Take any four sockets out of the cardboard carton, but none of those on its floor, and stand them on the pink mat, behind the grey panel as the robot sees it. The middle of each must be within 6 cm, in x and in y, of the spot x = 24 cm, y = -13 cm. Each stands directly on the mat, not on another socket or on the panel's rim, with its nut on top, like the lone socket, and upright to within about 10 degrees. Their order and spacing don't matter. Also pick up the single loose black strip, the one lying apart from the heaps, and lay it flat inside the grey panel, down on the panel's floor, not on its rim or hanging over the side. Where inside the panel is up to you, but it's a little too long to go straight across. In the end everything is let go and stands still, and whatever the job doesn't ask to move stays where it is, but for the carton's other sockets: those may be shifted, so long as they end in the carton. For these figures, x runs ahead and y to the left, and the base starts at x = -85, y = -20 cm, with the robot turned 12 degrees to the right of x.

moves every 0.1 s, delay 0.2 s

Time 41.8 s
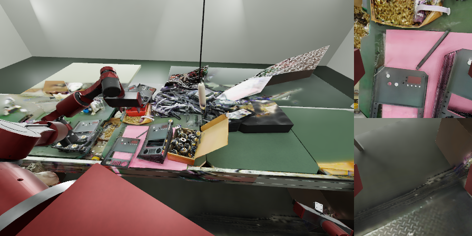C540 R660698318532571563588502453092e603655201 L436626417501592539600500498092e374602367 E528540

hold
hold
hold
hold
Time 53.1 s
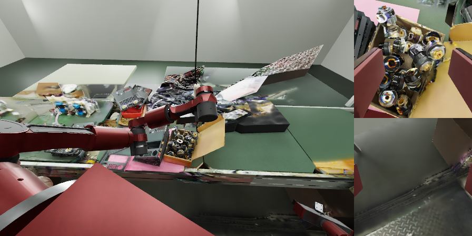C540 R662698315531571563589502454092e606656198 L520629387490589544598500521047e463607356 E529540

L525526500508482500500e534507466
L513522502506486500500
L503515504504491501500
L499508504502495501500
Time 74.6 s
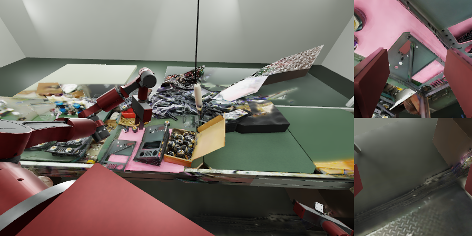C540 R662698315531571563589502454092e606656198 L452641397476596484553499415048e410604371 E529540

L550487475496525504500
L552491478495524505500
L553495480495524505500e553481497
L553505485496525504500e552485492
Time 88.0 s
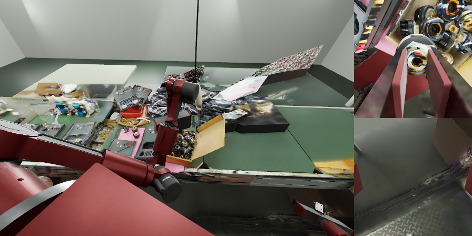C540 R662698315531571563589502454092e606656198 L495636368500600499591501542017e485620318 E529540

L451495526501501501490
L451499526
L451504527501501501490
L451508527e471505521
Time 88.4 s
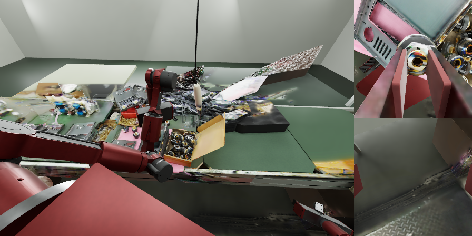C540 R662698315531571563589502454092e606656198 L475632379500600500592500540017e474621332 E529540

L452512526501501500490e471506517
L453515526
L454518526501501501490
L455520526
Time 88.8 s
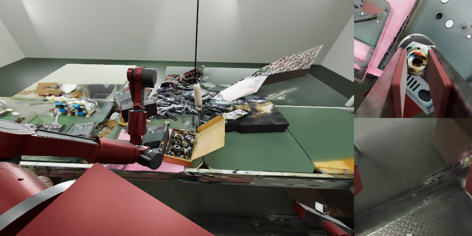C540 R662698315531571563589502454092e606656198 L455636390500600502593499538017e461624341 E529540

L456523525500501501490
L457526525
L464526521501501501490
L471524516
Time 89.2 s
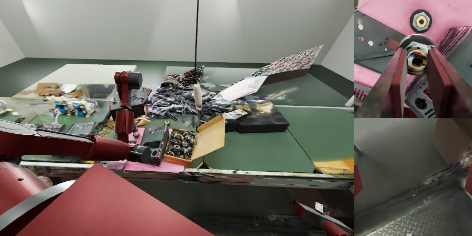C540 R662698315531571563589502454092e606656198 L437645401499600503593500536017e447628345 E529540

L481519510
L489515505
L496508502
L499502500
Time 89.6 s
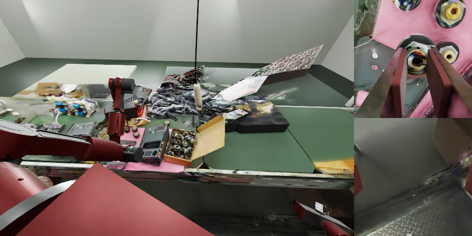C540 R662698315531571563589502454092e606656198 L426654407498600504593500535016e438631345 E529540

hold
hold
L499506500
L498512500
L497517500500501500490
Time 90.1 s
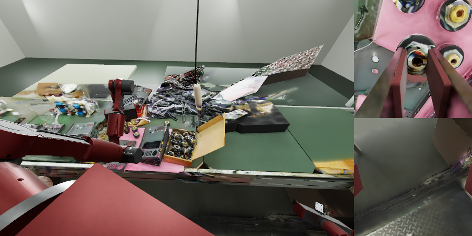C540 R662698315531571563589502454092e606656198 L426656408498600504594501535016e437632345 E529540

L497520501
L498517500
L500513499
L500509500
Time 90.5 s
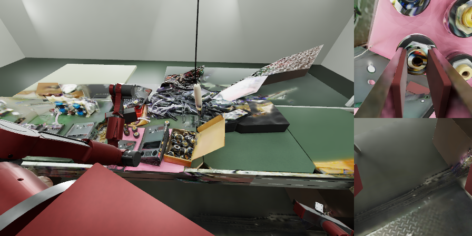C540 R662698315531571563589502454092e606656198 L424663408498600504594501535016e436634342 E529540

L500506500
L500503500500500500517
L500501500500500500517
L500500499500500500509
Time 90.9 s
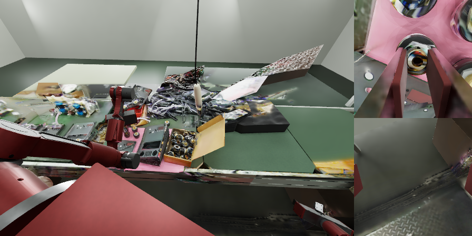C540 R662698315531571563589502454092e606656198 L424666408498600504594501535020e435636341 E529540

hold
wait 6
L500492500
L500484500
L501470500506507501500
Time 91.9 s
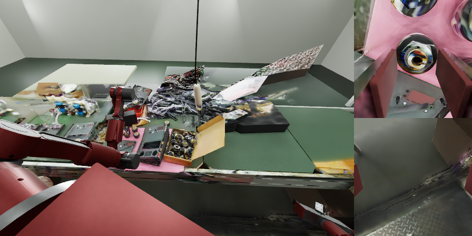C540 R662698315531571563589502454092e606656198 L424666408498600504594501534034e435636341 E529540

L502460499512514502500
L503454495516517502540
L505451493517518502540
L506454491515517502536e487502503
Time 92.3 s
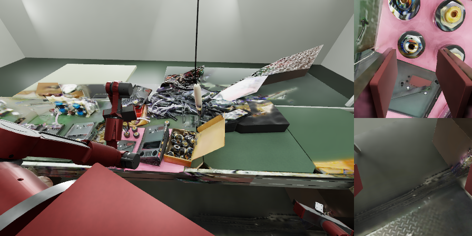C540 R662698315531571563589502454092e606656198 L425653407498599516598499521045e435635342 E529540

L506458490514516502518e486500505
L504471493510511502505
L503482495506506501500
L502491497503503500500
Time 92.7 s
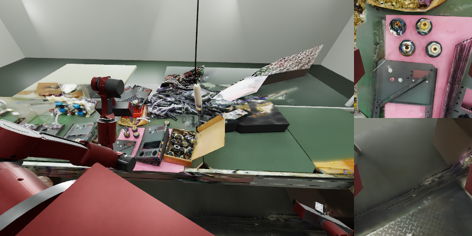C540 R662698315531571563589502454092e606656198 L427635404502593536600499498092e431636342 E529540

L501498499
hold
hold
hold
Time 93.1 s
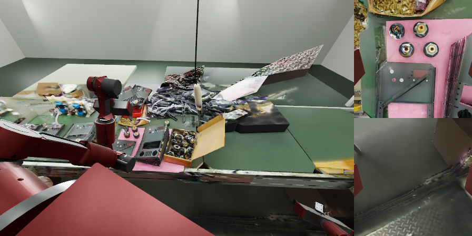C540 R662698315531571563589502454092e606656198 L428631403503592540600500494092e430636343 E529540

hold
hold
hold
hold
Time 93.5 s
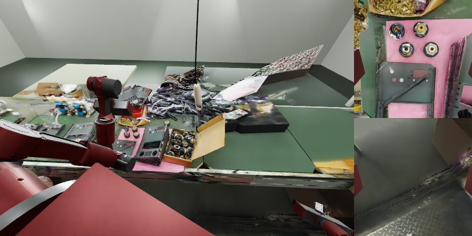C540 R662698315531571563589502454092e606656198 L428631403503592540600500494092e430636343 E529540

hold
hold
hold
hold
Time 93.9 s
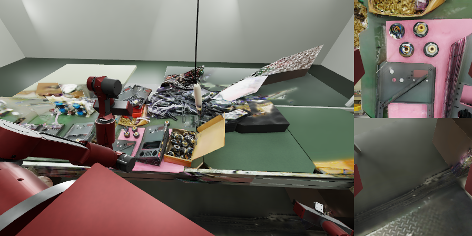C540 R662698315531571563589502454092e606656198 L428631403503592540600500494092e430636343 E529540

hold
hold
hold
hold
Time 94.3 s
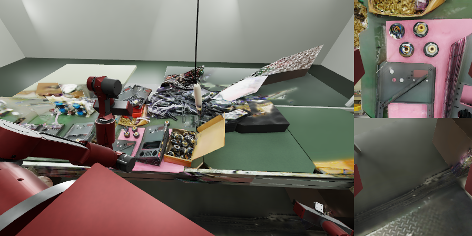C540 R662698315531571563589502454092e606656198 L428631403503592540600500494092e430636343 E529540

done
